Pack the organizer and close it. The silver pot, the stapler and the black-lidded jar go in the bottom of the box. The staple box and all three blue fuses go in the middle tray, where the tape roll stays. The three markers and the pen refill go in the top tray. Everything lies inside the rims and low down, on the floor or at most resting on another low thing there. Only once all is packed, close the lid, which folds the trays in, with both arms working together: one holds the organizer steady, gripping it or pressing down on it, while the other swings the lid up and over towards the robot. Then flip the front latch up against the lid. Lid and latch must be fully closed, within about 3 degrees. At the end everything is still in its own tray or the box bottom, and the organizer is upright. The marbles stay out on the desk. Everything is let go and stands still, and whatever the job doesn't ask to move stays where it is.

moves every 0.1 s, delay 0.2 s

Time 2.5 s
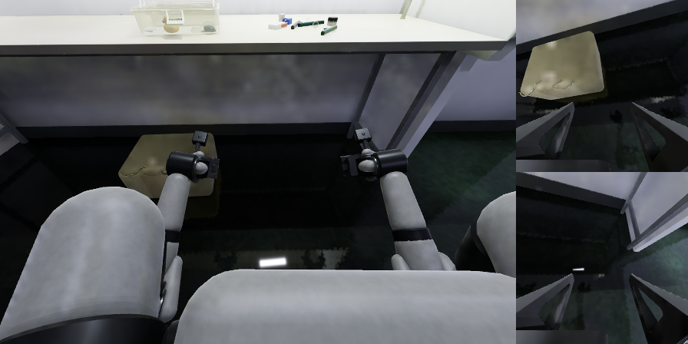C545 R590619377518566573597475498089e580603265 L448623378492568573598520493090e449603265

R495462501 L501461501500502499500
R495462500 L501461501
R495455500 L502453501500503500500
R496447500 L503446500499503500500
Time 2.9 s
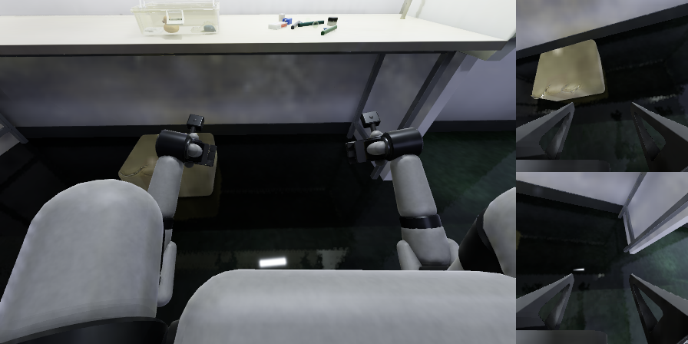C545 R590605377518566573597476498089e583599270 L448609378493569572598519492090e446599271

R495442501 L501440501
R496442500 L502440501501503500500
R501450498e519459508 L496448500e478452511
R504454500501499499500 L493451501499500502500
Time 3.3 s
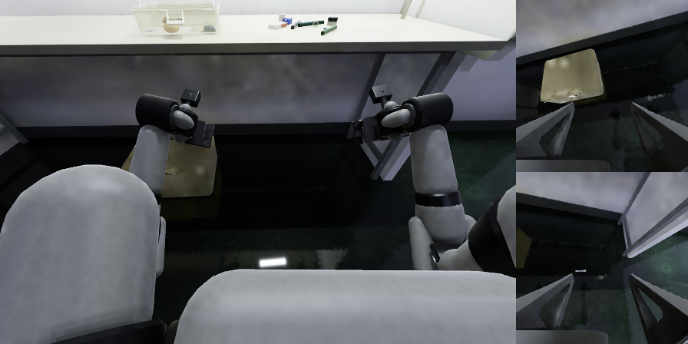C545 R588587377515565574597478500089e587592276 L450591377497570572598517487090e442591277

R498474499498500500500 L498471501
R496474498 L498471499
R498469498500499500500 L498465499499500500500
R496476498498500500500 L499475499
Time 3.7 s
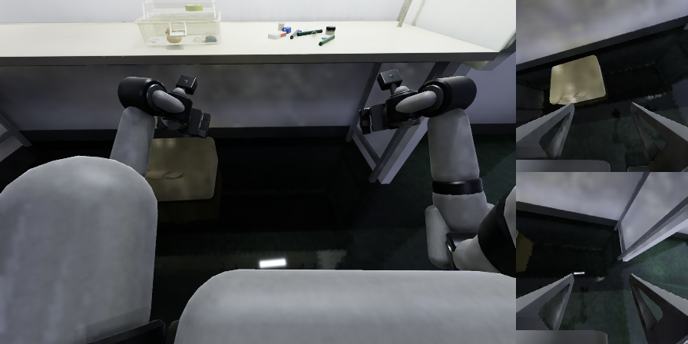C545 R589575382517563576597476499089e590582283 L448580382497570572597519486090e436580284

R496467499500498500500 L499465498499501500500
R496475498497501500500 L498473499
R496465499500498500500 L499463499
R496472498498501501500 L499470500
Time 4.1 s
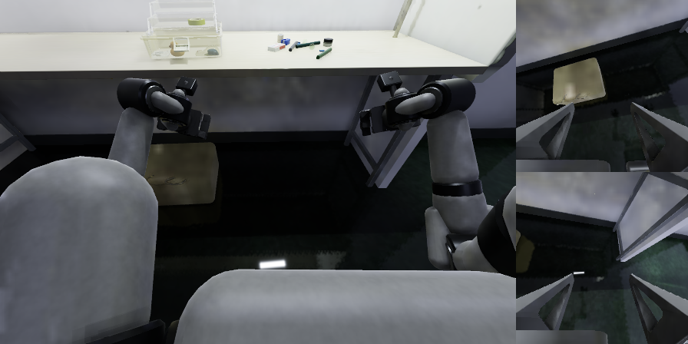C545 R590581383517564575597476499089e592587284 L449585383498570571597518486090e436585285

R496464499501498501500 L500461499498501500500
R496472498499499500500 L500470499
R495483497497501500500 L498482500
R496473499499499500500 L498471499
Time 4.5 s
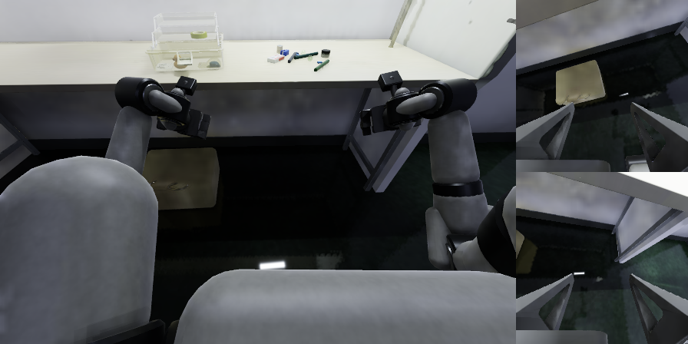C544 R586577377516563576597476500089e588584278 L445581376499571571597518484090e431581278

R494478498497500501500 L499477498
R495471498 L501469500500502500500
R497466499500498500500 L500463499
R494474498498500500500 L500474499e500471498
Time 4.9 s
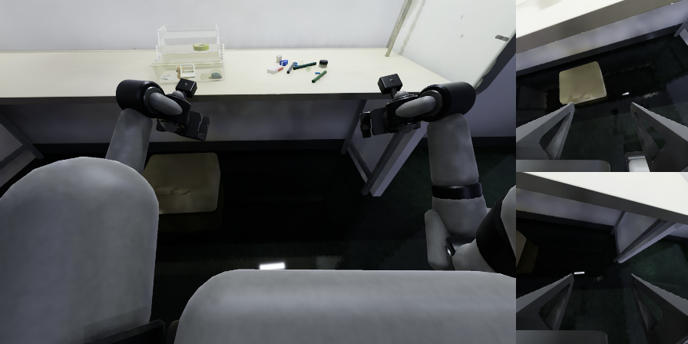C545 R588582383518564575597476498089e588588284 L445586384498571571597518484090e431584285

R495472498 L503471499
R496465499500498501500 L502465498499502500500
R494475498498499501500 L504473499
R496473497499499499500 L502469499
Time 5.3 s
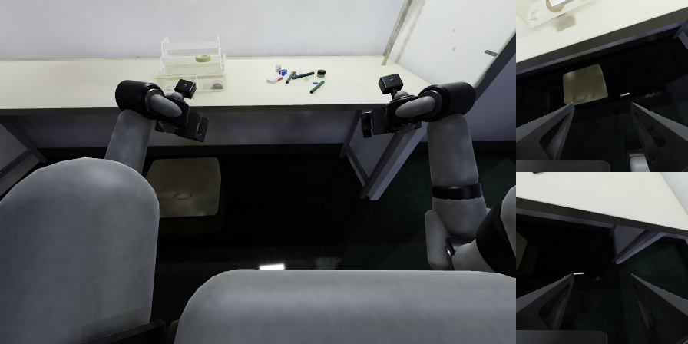C545 R590574383517564575597476498089e591580284 L448579384498571570597519483090e433576285

R496480497498500500500 L500477499
R495474496497499500500 L502474498498502499500
R499470494498497499500 L501468496497503499500e499466501
R498476494497499499500 L501474498498502500500e499470498
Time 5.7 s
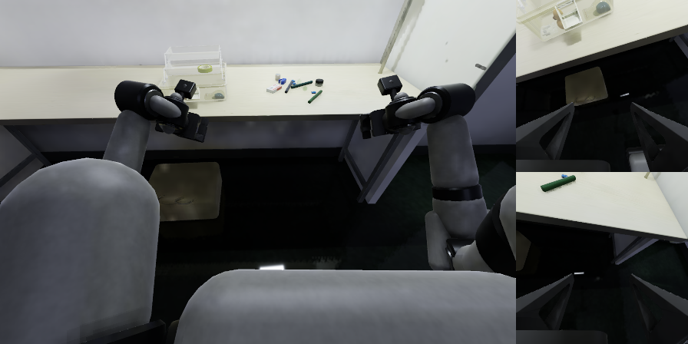C545 R591578378517564575597476499089e592584279 L449583380499571570597519482090e433579281

R499474494498498499500 L500469499500502500500
R498483494496500500500 L501477499
R501477491496497498500 L501474495498505500500
R500483492495499498500 L501482495497504499500
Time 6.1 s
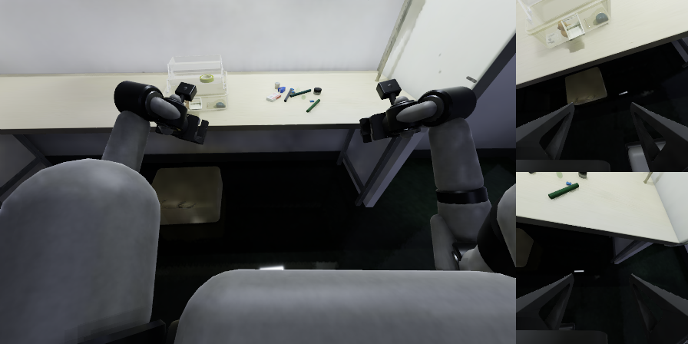C545 R593581377516566574597475502089e597584278 L451584378501572569596518480090e435580279

R503477490496497497500 L501473495497505500500
R500483491495499499500 L502481496498504499500
R503479486493497497500 L499475493497506499500
R507476481492493496500 L500469489495510499500
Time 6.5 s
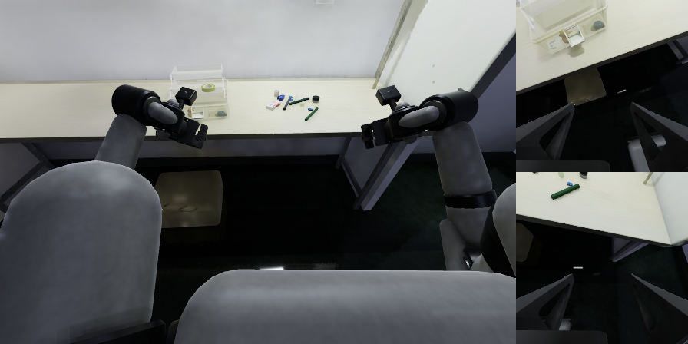C545 R593585377515569571596472506089e599583278 L448587380504574568595518475090e428577279

R506480485493498496500 L500474492497508500500
R507481483492498495500 L498472491497510500500
R506482475489495496500 L500472484494516498500
R512480469486493494500 L495473480494518498500e466418476
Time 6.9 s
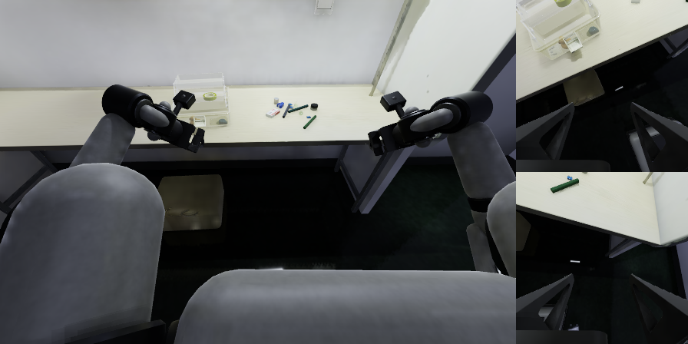C545 R594588368515574566594469513089e605577270 L447590373514576563591514462090e419569270

R516480469486493493500 L495476480495519498500e472428477
R516485467486492493500 L493484479495518498500
R517490466486491493500 L494490480496518497500
R515498465485489495500 L496497478496519496500
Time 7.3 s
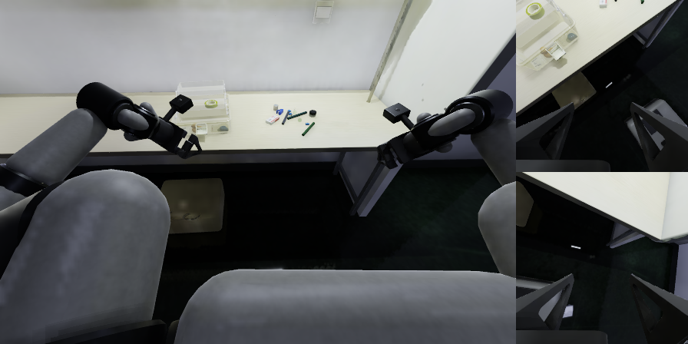C545 R600588358515582554590466526089e615565265 L448588370532579553579508440090e411555266

R515500465485489495500 L496499477496519495500
R515503463483489494500 L496500477497518494500
R513510461482489495500 L495502477497517493500
R514514456480489497500 L495502479499517492500
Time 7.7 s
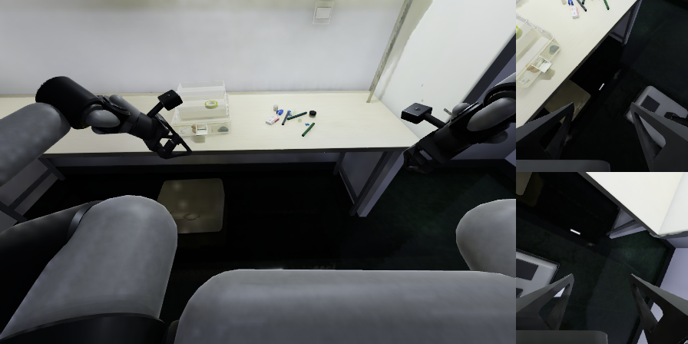C545 R608582347516589544583464543089e623546255 L447583362550577540560503420090e407548258

R513511452479487498500e494530464 L495497481500517491500
R513506446477485498500e492523455 L496496484501514492500
R517502443480483498500e490515446 L496495487502511493500
R516504452480492498500e493497463 L497495492500505496500
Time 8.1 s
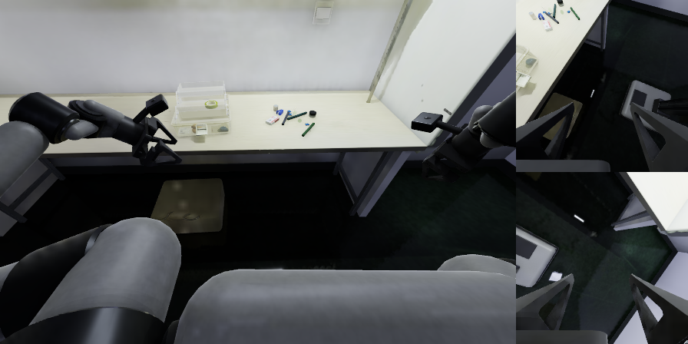C545 R613583339514593533575468558089e622548247 L446583355566571526538498407090e407553253

R516509462487497502500 L497494498
R506500482491496501500 L499494499
R505490491495501499500 L497493501
R506493487494497500500 L497494501
